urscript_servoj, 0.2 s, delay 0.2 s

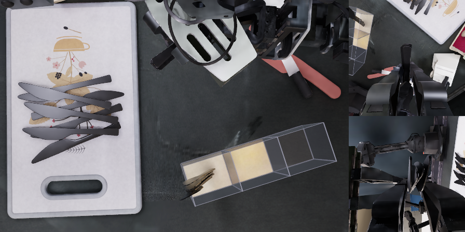R joints -1 -9 61 7 -52 87, 30 -50 223, 12 99 0, -1 0 -100, 14. L joints 1 29 -42 2 103 -36, 4 -15 240, 1 -1 -100, 78 63 0, 10. Camera -116 -2 709, 7 -2 -100, 0 -100 2
servoj([-0.0245, -0.1501, 1.0589, 0.1217, -0.9074, 1.5215]) # right
rq_move(200) # right
servoj([0.0149, 0.5012, -0.7271, 0.0331, 1.7908, -0.6211]) # left
rq_move(215) # left

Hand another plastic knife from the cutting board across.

servoj([-0.0245, -0.1481, 1.0589, 0.1217, -0.9101, 1.5215]) # right
rq_move(255) # right
servoj([0.0175, 0.5106, -0.7358, 0.0314, 1.7959, -0.6129]) # left
rq_move(235) # left
